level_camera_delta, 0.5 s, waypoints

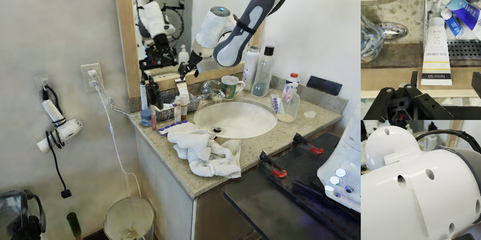R 42 348 959, -28 85 44, -86 -2 -51, 75. Camera 505, 0 52 85, 100 -1 0

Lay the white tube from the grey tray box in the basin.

R473574545501499499499
